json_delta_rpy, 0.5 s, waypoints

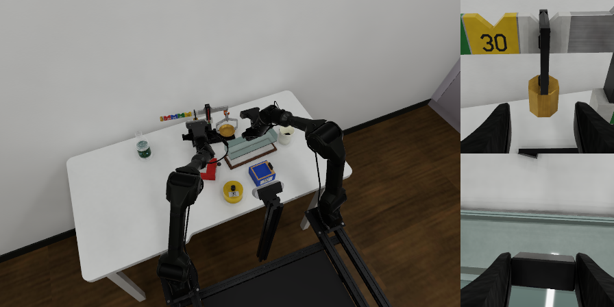R 414 -179 128, 30 12 -95, 8 -99 -10, 38. L 553 26 157, 95 -16 -26, -17 -99 0, 39. Camera -316 243 1181, 53 -23 -81, -40 -92 0

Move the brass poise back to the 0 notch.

{"right": {"position": {"x": -1.0, "y": 2.6, "z": -22.0}, "rotation": {"roll": 0.3, "pitch": 1.0, "yaw": 0.0}, "grip": 0.26}, "left": {"position": {"x": 0.0, "y": 0.0, "z": -0.1}, "rotation": {"roll": -0.4, "pitch": 0.3, "yaw": 0.0}, "grip": 0.42}}
